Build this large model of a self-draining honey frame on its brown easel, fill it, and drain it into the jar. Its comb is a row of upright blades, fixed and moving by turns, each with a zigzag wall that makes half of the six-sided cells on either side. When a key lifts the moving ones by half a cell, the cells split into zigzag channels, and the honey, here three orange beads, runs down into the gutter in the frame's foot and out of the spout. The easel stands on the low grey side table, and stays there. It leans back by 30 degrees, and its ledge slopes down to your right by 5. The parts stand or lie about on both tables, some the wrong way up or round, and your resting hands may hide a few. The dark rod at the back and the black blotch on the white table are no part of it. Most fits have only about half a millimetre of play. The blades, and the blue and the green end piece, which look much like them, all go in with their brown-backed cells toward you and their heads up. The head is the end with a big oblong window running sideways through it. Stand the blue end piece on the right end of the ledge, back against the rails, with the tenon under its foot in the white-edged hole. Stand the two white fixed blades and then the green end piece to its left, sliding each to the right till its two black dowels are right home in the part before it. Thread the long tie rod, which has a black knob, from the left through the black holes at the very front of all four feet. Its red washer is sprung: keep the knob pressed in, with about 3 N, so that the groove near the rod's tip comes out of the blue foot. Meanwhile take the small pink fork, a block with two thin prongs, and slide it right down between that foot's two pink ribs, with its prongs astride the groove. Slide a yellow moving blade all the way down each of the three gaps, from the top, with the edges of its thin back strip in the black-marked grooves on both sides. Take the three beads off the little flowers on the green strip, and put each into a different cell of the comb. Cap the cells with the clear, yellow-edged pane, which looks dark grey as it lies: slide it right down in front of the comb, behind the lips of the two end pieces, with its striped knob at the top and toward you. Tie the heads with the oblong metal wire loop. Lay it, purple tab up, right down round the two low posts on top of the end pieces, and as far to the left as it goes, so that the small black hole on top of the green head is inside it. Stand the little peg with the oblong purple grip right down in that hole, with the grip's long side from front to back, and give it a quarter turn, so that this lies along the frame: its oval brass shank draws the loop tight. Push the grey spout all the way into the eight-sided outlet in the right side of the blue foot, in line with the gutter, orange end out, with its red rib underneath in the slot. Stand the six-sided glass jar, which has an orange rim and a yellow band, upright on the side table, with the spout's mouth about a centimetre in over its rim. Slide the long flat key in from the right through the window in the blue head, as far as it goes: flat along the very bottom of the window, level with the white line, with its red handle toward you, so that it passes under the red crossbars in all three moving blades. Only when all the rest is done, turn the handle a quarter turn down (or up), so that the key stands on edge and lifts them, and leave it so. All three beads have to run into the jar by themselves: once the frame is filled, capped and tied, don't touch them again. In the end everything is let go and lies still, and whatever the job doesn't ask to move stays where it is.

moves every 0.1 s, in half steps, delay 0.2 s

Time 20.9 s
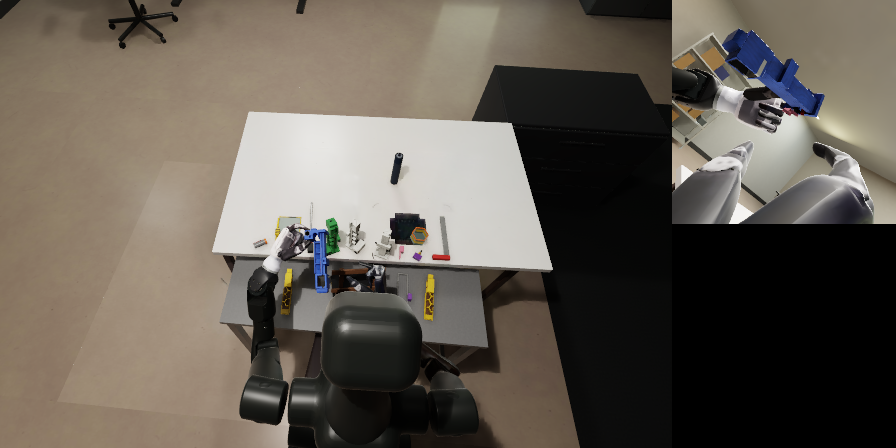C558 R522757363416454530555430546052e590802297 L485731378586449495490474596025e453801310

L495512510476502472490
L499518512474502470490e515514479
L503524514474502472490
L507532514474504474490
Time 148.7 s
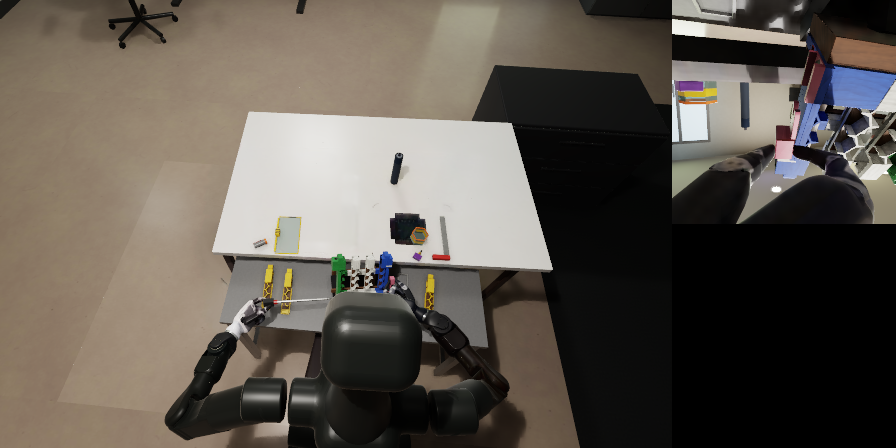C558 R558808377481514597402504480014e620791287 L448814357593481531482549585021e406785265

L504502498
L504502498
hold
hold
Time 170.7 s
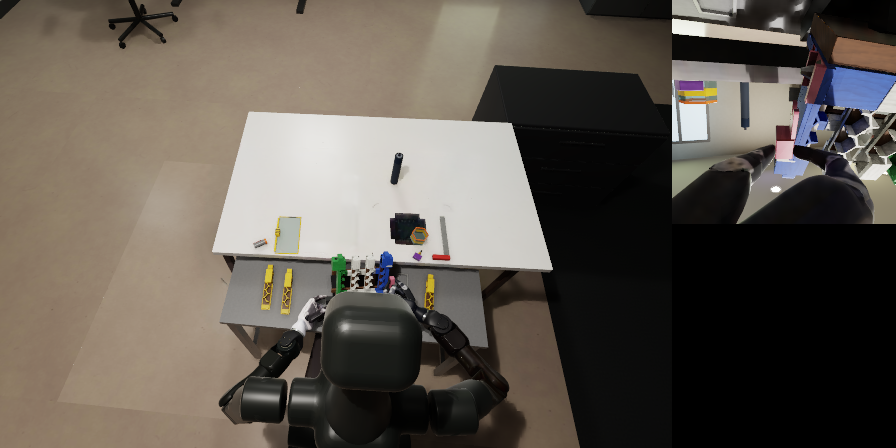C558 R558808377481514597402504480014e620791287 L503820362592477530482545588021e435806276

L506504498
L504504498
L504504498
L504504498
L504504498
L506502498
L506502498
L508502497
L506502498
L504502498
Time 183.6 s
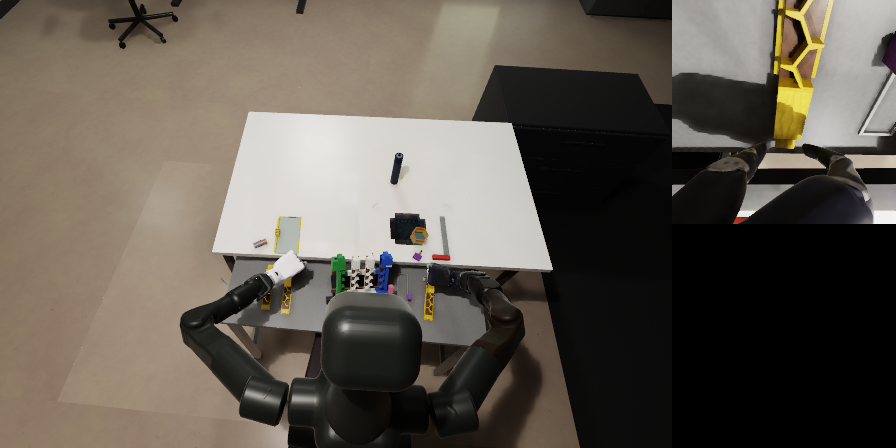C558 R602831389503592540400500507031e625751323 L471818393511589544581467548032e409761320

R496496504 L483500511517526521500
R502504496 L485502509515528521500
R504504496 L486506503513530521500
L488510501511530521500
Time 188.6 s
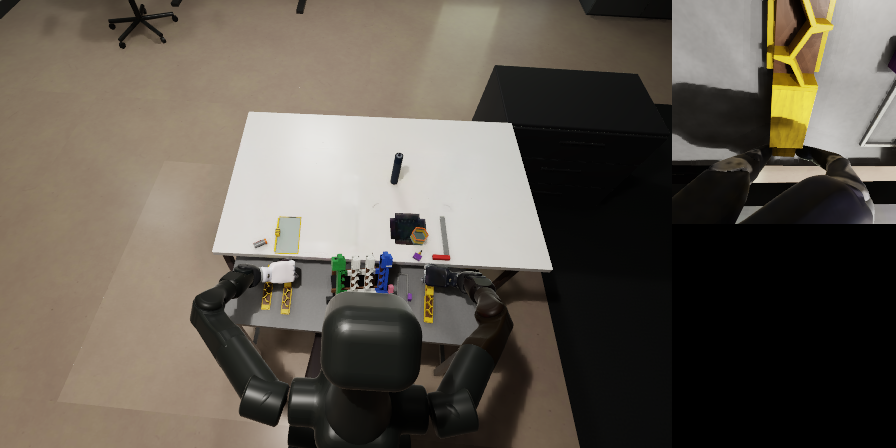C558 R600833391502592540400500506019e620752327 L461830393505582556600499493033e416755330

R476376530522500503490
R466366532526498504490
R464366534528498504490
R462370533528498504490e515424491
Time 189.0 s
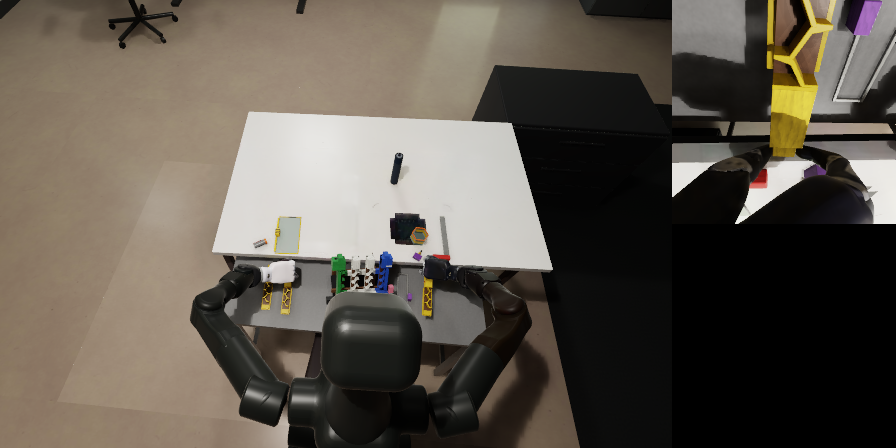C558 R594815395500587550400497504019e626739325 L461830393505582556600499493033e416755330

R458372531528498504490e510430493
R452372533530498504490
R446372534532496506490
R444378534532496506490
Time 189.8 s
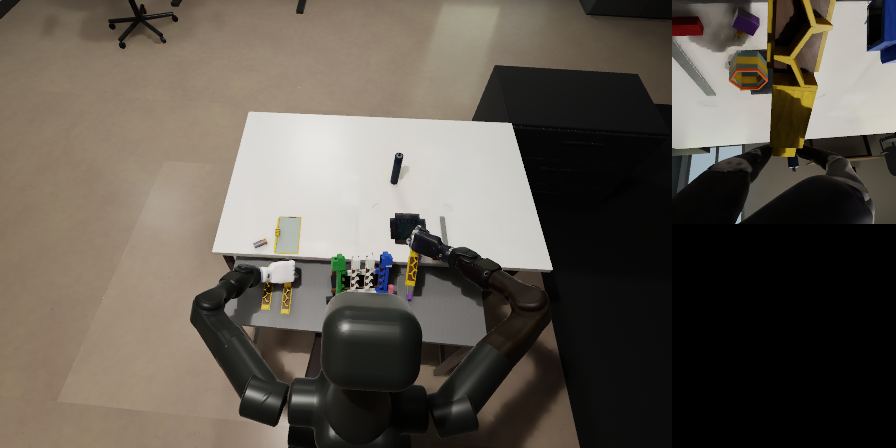C558 R575772407494560580400491500019e628722324 L461830393505582556600499493033e416755330

R410406534538492505490e474524526
R416436534537494508490
R418460536534496506490
R437490520524496504490
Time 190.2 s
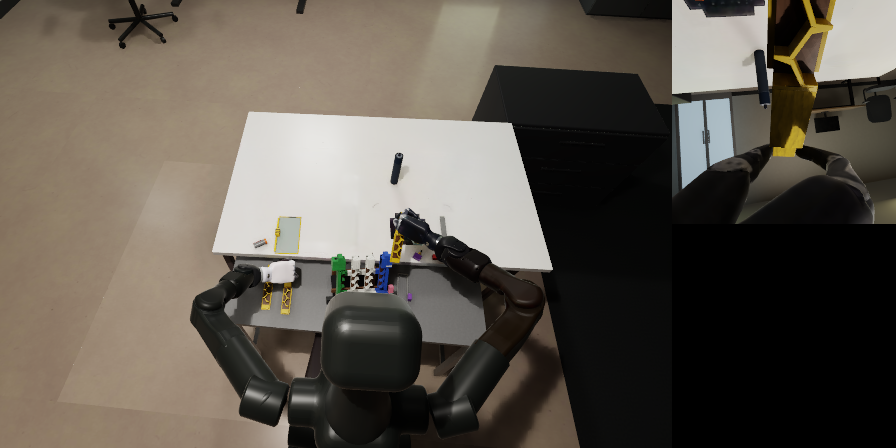C558 R560752414490534593401488494019e624723328 L461830393505582556600499493033e416755330

R456510505514496503490e483554513
R478520497506496502490e498558502
R494532498500500502490
R496532498502500500490
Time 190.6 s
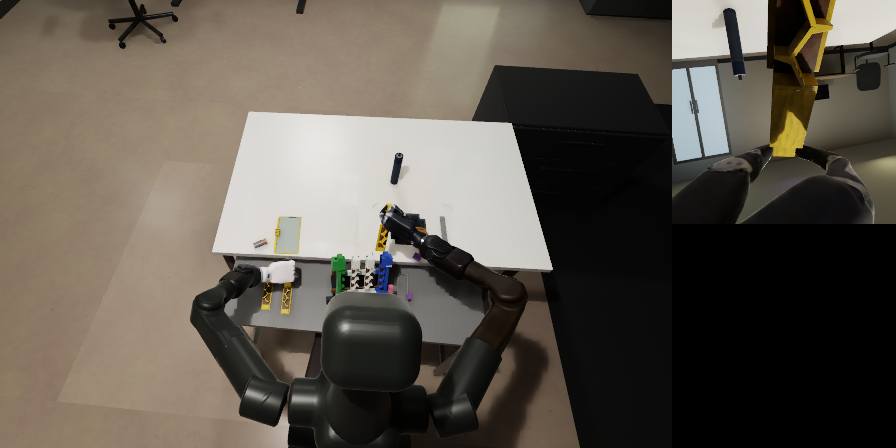C558 R551749417487520597401487489019e619730332 L461830393505582556600499493033e416755330

R490518499
R490512501506500500490e496544496
R490506501506500500490e498548494
R496516500
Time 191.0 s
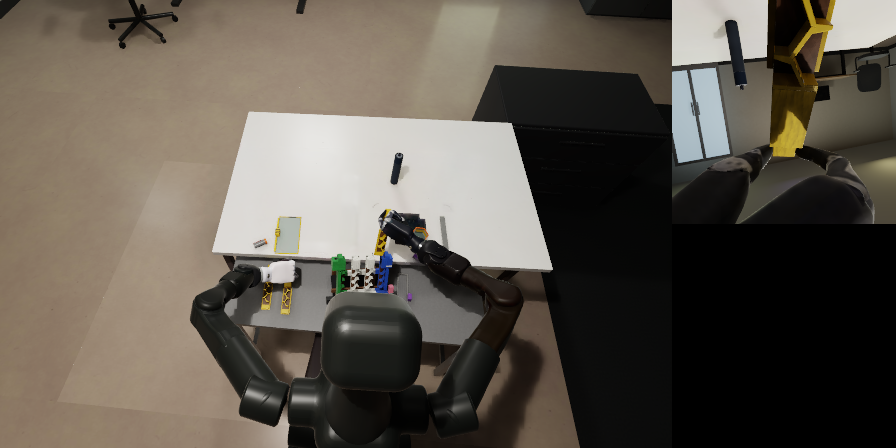C558 R550753416487518598401488489019e619737332 L461830393505582556600499493033e416755330

R500520498
hold
hold
R500494502
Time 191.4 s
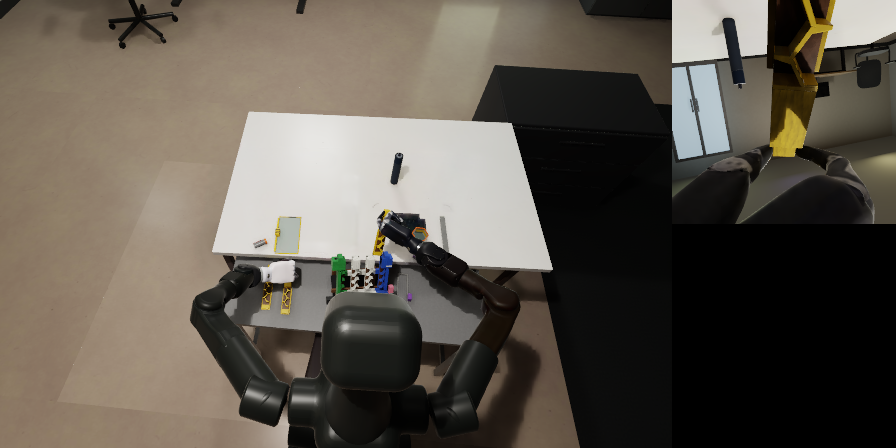C558 R550757416488519597401487490019e619741331 L461830393505582556600499493033e416755330

R498494502
R498496502
hold
hold
hold
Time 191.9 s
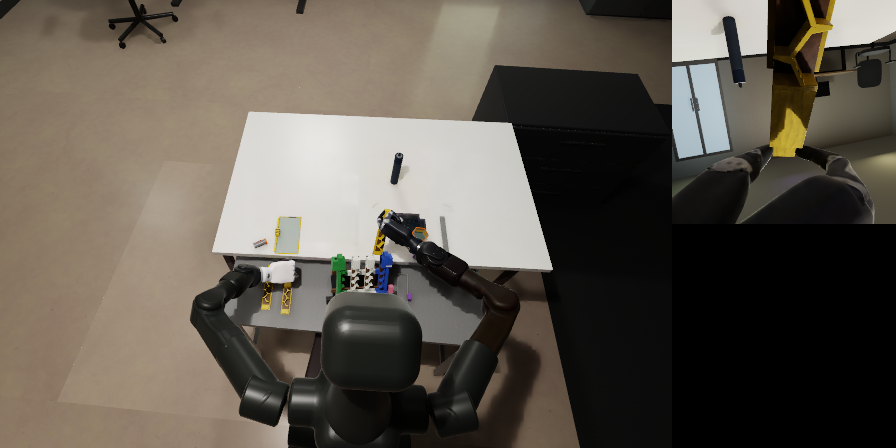C558 R550756416488519597401487490019e619741331 L461830393505582556600499493033e416755330

hold
R498502498
R496504496
R498506496
R498510496e501536490
R502512494e505546486
R505524490498500504490
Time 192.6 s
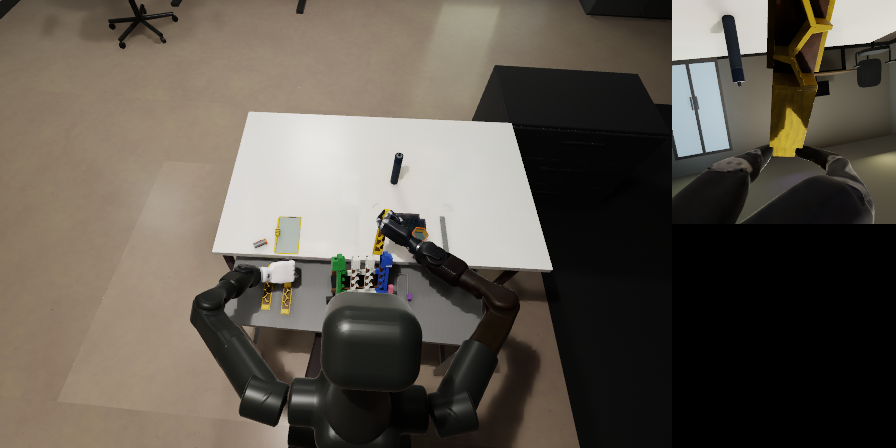C558 R550755417488517598401488490019e619742331 L461830393505582556600499493033e416755330

R509534487
R511518491
R504508494500498500490e503530488
R497506492502496500490e499534488
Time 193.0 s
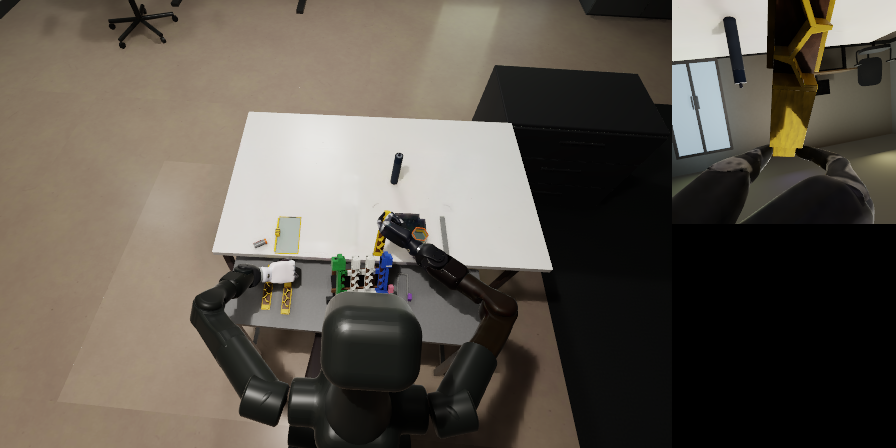C558 R551758415487518598401487490019e619748329 L461830393505582556600499493033e416755330

R497518492
R493526492
R496514494
R494508494500498496490
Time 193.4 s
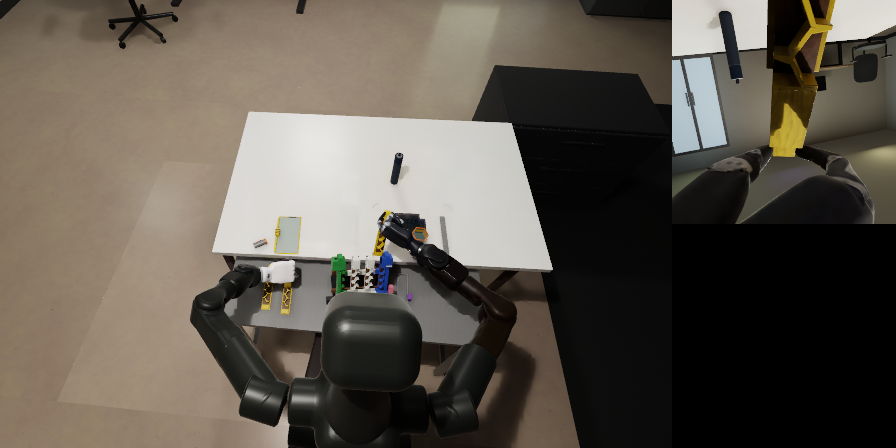C558 R550757415486516598402487488019e620751328 L461830393505582556600499493033e416755330

R492506495502498494490e496518496
R489508493502496496490e496522496
R489512493498496498490
R489520491498496496490
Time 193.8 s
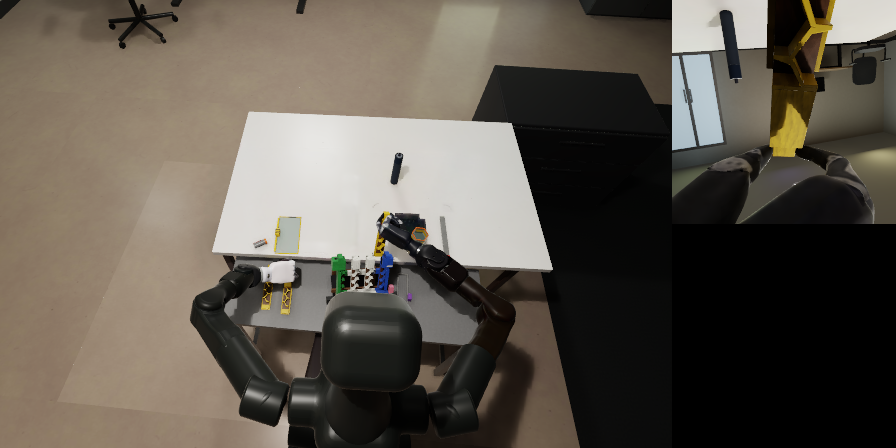C558 R549756414485514598401490486019e619753328 L461830393505582556600499493033e416755330

R489512493500496496490
R489508493500496496490
R489508493500496496490
R489508493502496496490e496512498
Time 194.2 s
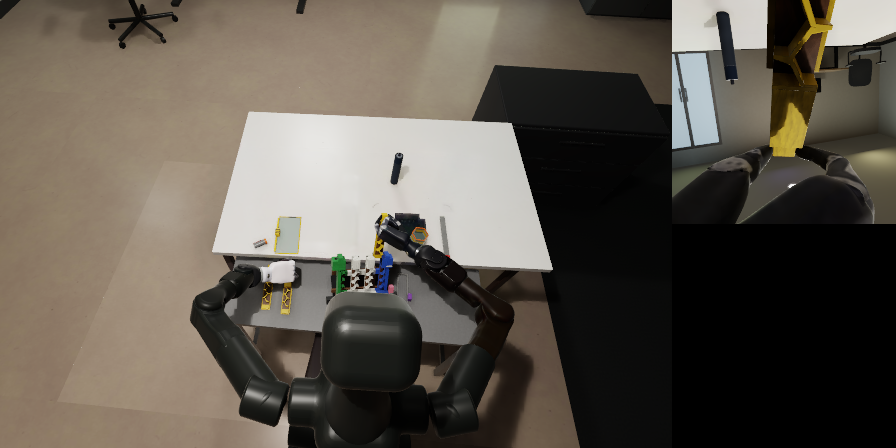C558 R548759413484515598401493485019e619754328 L461830393505582556600499493033e416755330

R487508491502496496490e496514498
R489510493500498496490
R489514491
R494508494
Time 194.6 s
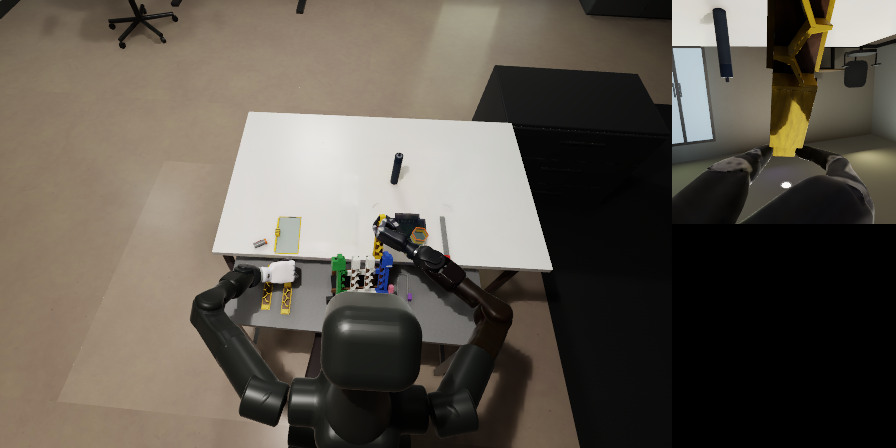C558 R546759412482514597402497482019e618754328 L461830393505582556600499493033e416755330

R496506496
R496506496
R496506496
R496504496
R496504496
R498502496
R498502498
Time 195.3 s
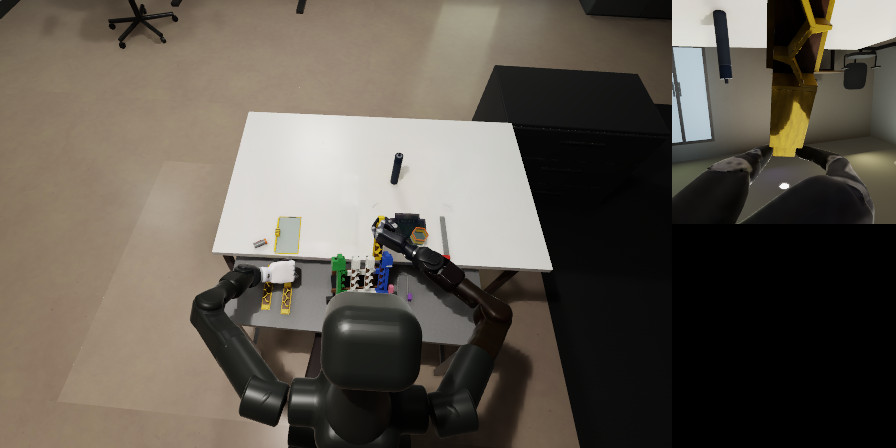C558 R545760412483514597402497483019e618755328 L461830393505582556600499493033e416755330

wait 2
R498506496
R500510494
R499516492
R499516492
R501514492
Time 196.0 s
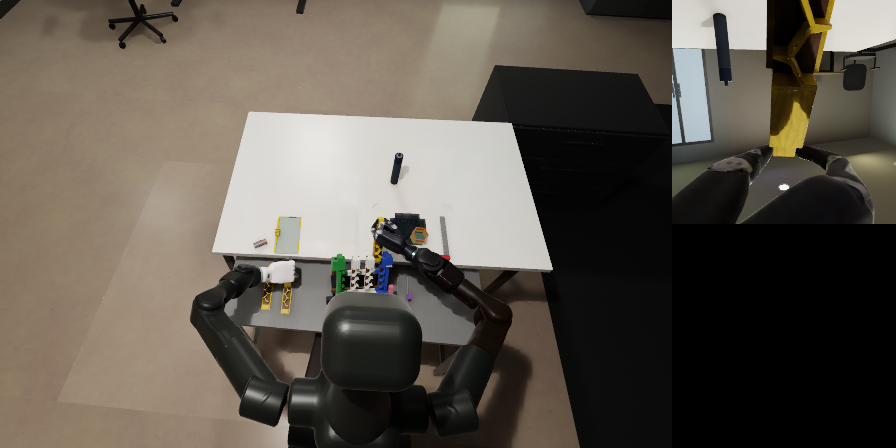C558 R545762411482515597402498482019e618756327 L461830393505582556600499493033e416755330

R502510494
R502510494
R501512492500500502490
R502512494e497524490
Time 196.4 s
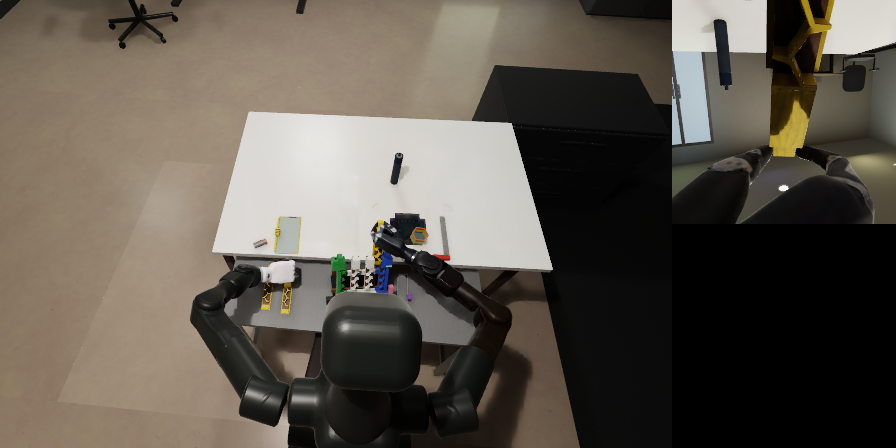C558 R545764409482515597402497482019e618758326 L461830393505582556600499493033e416755330

R501514492e497524490
R499518492
R497518492
R499514492
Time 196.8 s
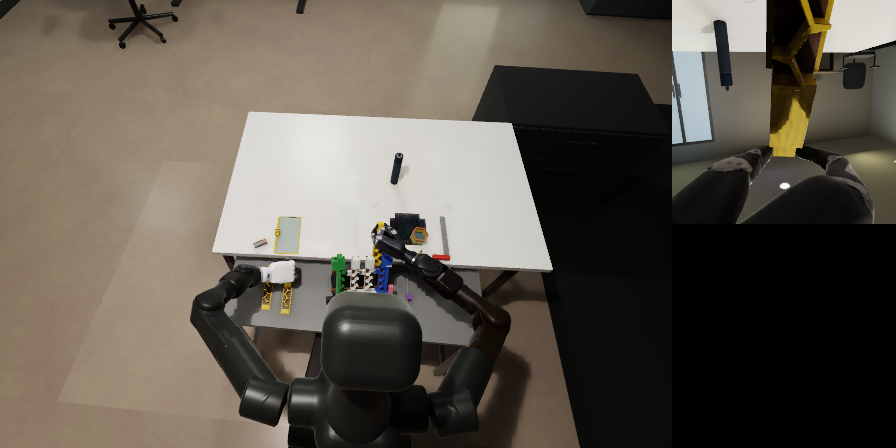C558 R545766408482514597402496482019e618760325 L461830393505582556600499493033e416755330

R499514492500502502490
R500512494
R500514494
R499512492
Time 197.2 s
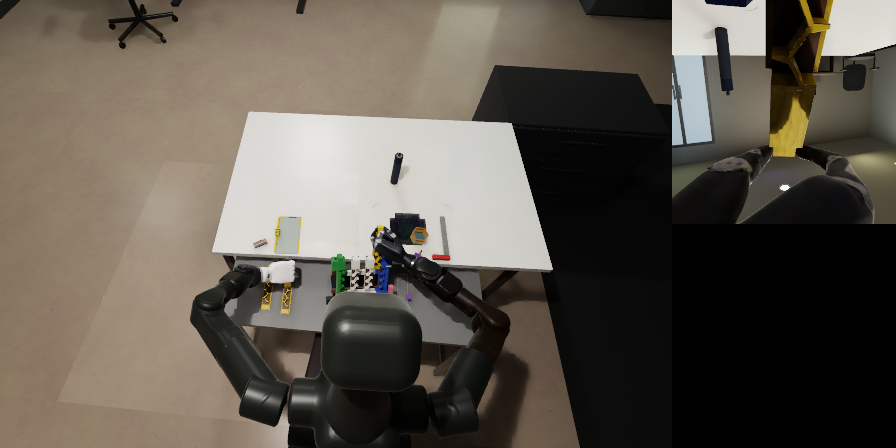C558 R545769407482515597402496483019e618762324 L461830393505582556600499493033e416755330

R500512494
R502512494
R501512492e497522488
R500514494e495524488
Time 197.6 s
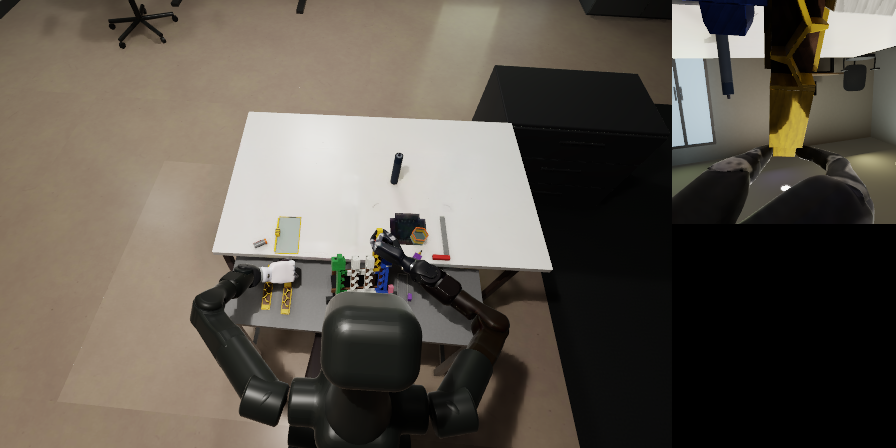C558 R545770406482515597402496483019e618764322 L461830393505582556600499493033e416755330

R499518492496500504490
R499520490
R499520490
R499514492500502500490
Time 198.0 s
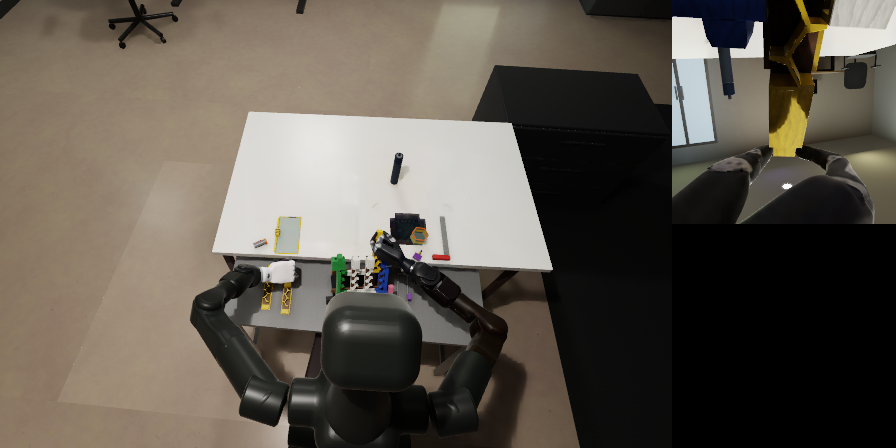C558 R545773404483515597402495483019e618767321 L461830393505582556600499493033e416755330

R499514492500502502490
R497514492
R500514494
R499514492e493522486
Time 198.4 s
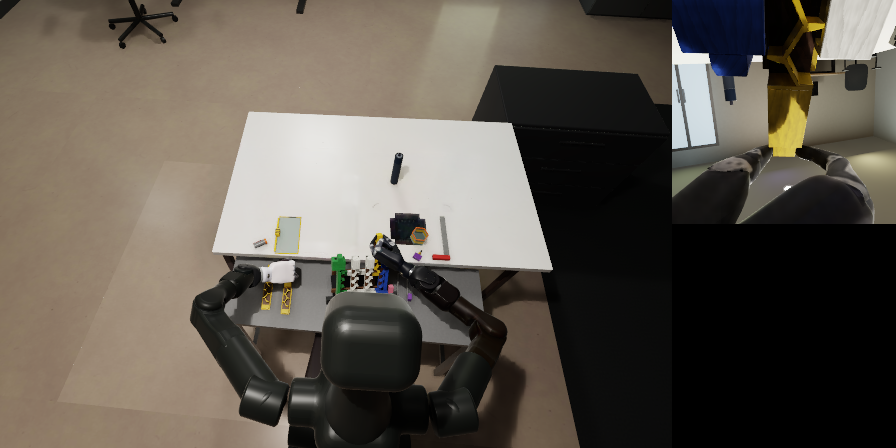C558 R545775403483515597401494484019e618770319 L461830393505582556600499493033e416755330

R499514492498502502490e493524486
R497520490
R497522490496500500490
R497516492
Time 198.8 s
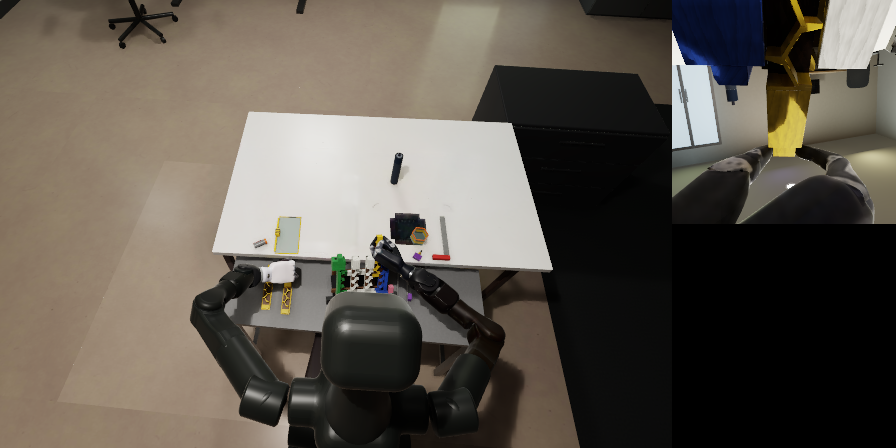C558 R545776402484514598401493485019e617772318 L461830393505582556600499493033e416755330

R499514492
R499516492
R499518492
R497522490496502500490e495520486
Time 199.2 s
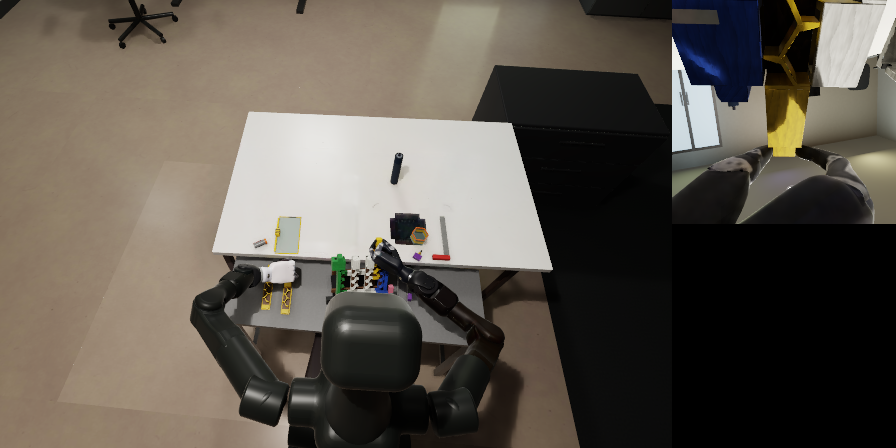C558 R545778401484514598401492485019e617774316 L461830393505582556600499493033e416755330

R497526488494502498490e495520486
R497528486494502498490
R499516490
R499514492
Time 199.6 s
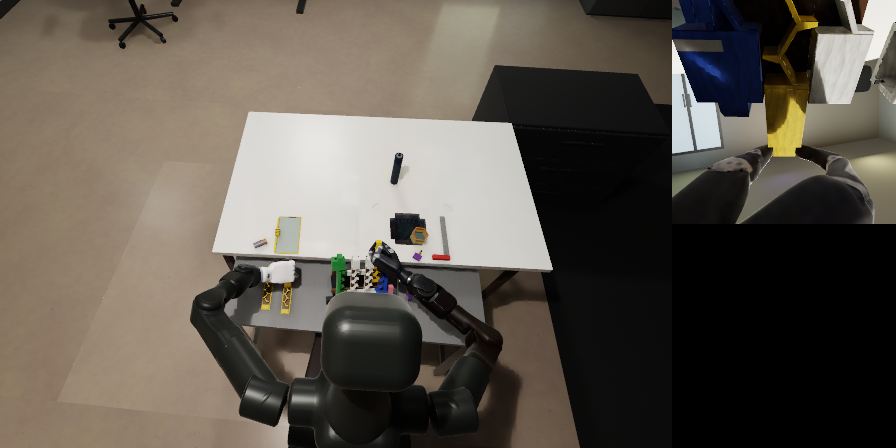C558 R545781399486517598401492487018e617776315 L461830393505582556600499493033e416755330

R500514494
R500514494500500502490
R502514494
R502516494498502500490
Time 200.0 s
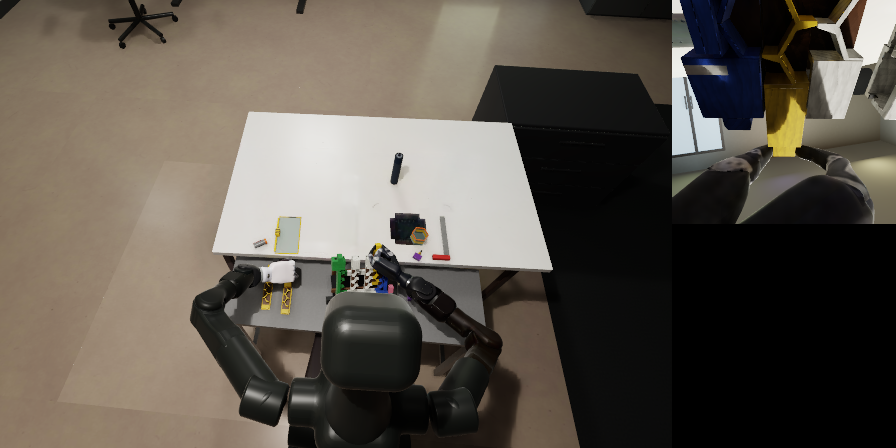C558 R545783398486517598401492487018e616778313 L461830393505582556600499493033e416755330

R502518494
R500516494
R502516494
R502512496
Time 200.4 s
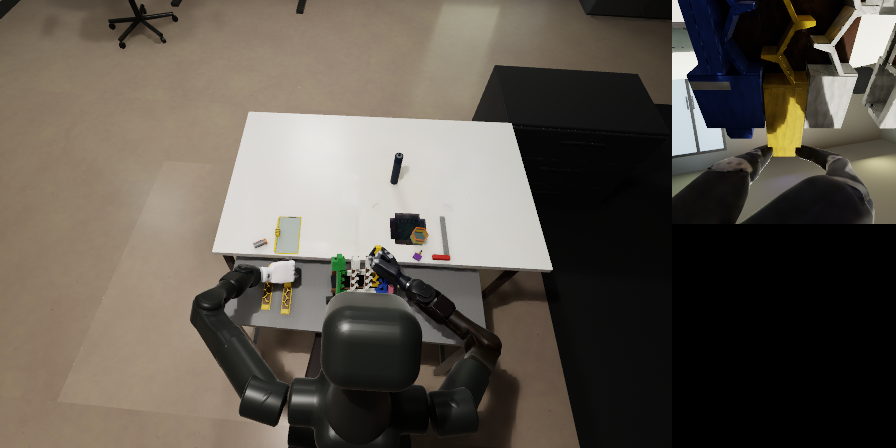C558 R545786397486517598401492487018e616779312 L461830393505582556600499493033e416755330

R502508498
R502506500e496508494
R502506500
R500504500
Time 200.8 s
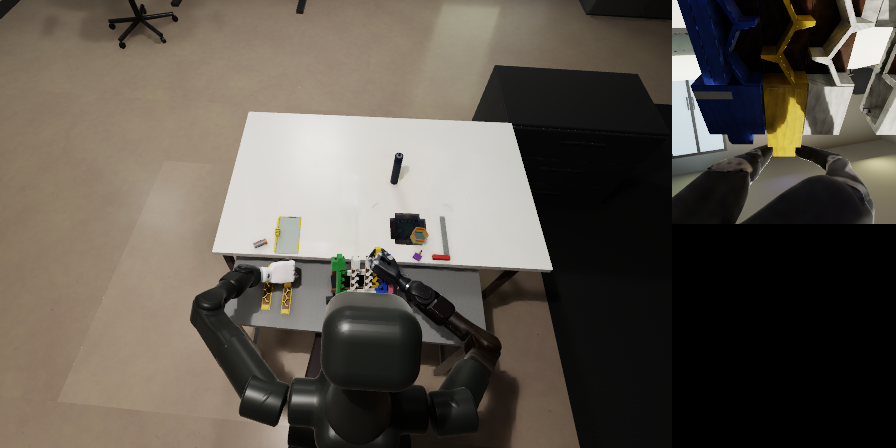C558 R545787396486517598401492487018e616780312 L461830393505582556600499493033e416755330

hold
hold
R500500502500498498515
R500500502500500498515
R500502500500500498510
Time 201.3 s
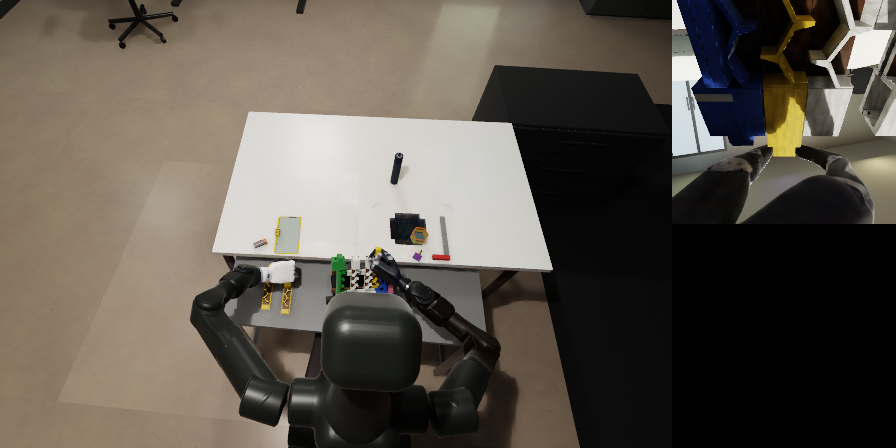C558 R544787396486517598401492487018e616780311 L461830393505582556600499493033e416755330

hold
hold
R504498502
hold
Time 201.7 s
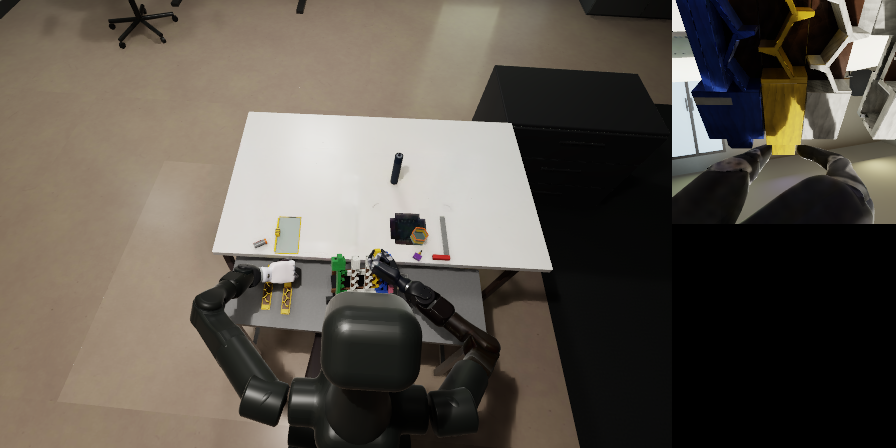C558 R544787396486518597401492487022e616780311 L461830393505582556600499493033e417756331

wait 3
L500514506
L501524510
L502520506
L502520504
L500518506
L503518508
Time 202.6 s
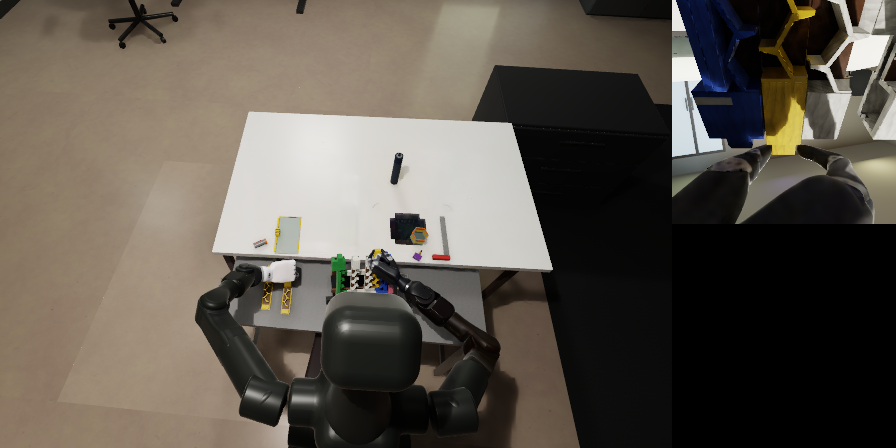C558 R544787396486518597401492487022e616780311 L461833395505582557600499493033e419758332

L502518506
L502516506
L500516504e523508512
L500512502e519502511
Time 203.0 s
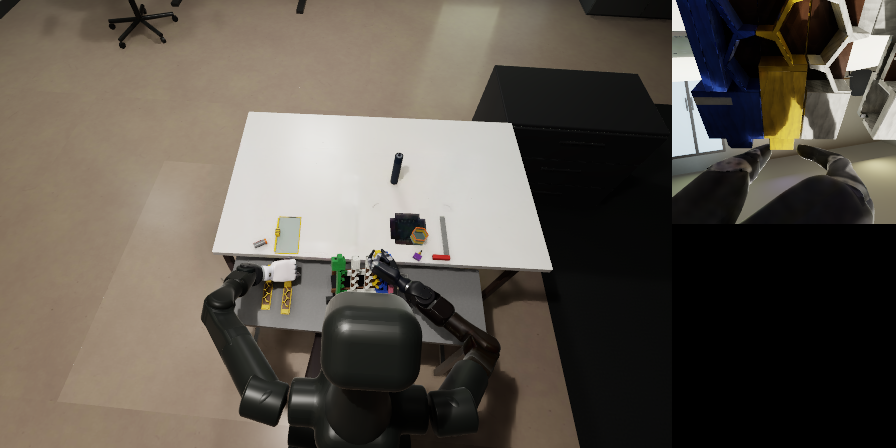C558 R544787396486518597401492487022e616780311 L461835397505582557600499493034e423761333

L500506502
L502494506
L502494504500500498464
L502496502500500498464
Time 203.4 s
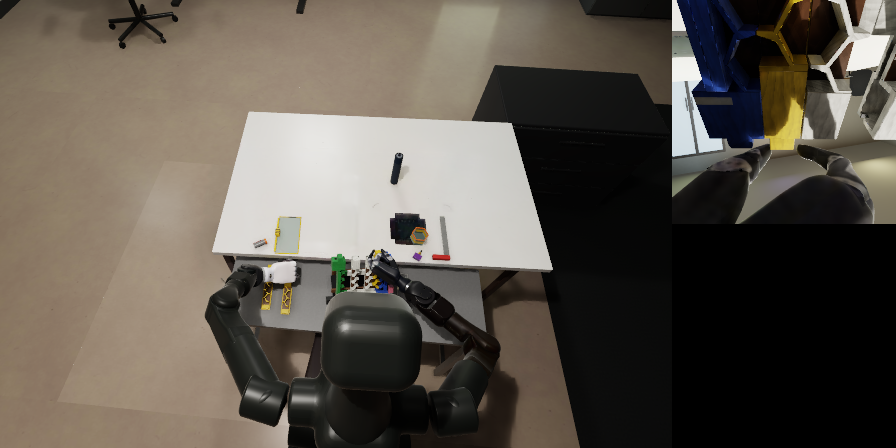C558 R544787396486518597401492487022e616780311 L461838396505583556600500492034e425762334

L500498502500500500487
L500498502500500500487
L502498502500500498487
hold
hold
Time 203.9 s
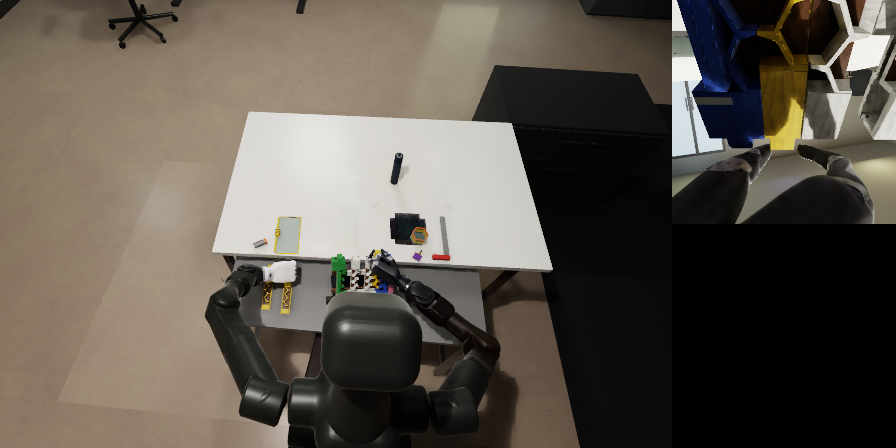C558 R544787396486518597401492487022e616780311 L461837397505583556600499492018e425761334

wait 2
R503490488 L500482502
R506480474498500502500 L498464504502498500490
R512468467495502508500 L502444496506498502490
R518462467491504513500 L503432486508498501490
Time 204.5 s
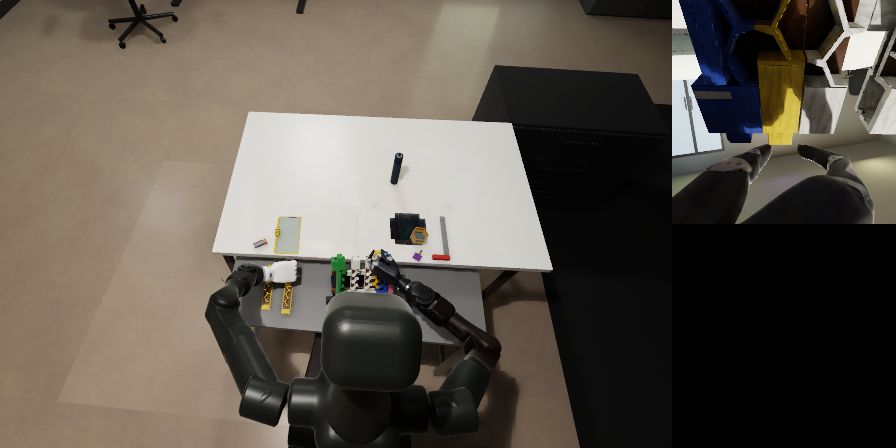C558 R544785394485517597401492486022e617780310 L462835396506583555600498492019e422759334

R520464473487506517525 L512428475512498499490
R520472477485506519525 L518428471514496499490
R519478479487504517513 L520434467512498499490
R519482479487504517500 L524434470514498499490
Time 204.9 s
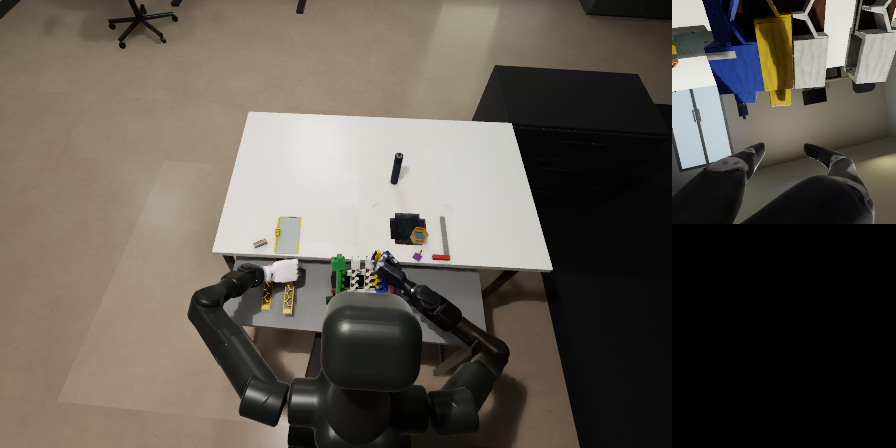C558 R547777389486523596403480491042e621779307 L465824391504580560600500494019e414750330

R521482481485506519500 L527432478516496501490
R521484479485506519500 L533430478518498501490
R513492485491502513500 L521450487512500499490
R513494485491502513500 L521452489512500499490
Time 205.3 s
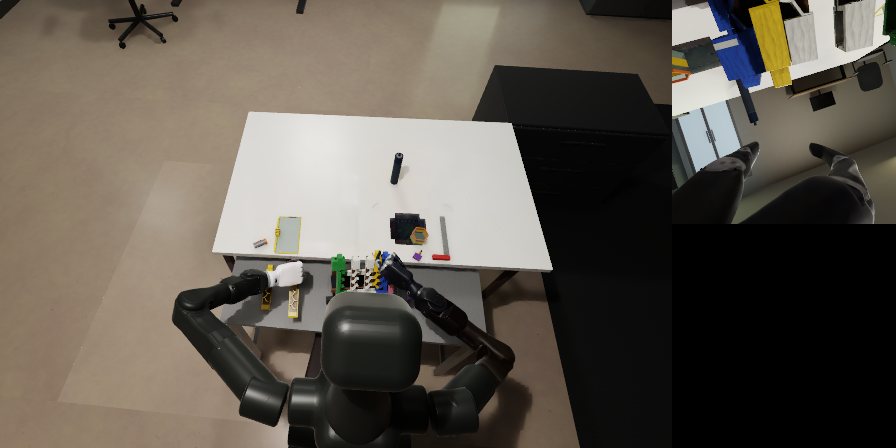C558 R551772385486529595406466497044e624779304 L471812386502574567600500497019e408743326

R515488483487504519500 L525444490516496503490
R519482479485506521500 L539430485518498501490
R513492485491504513500 L528448492514500499490
R513494485491504513500 L528450496514498499490e496500494
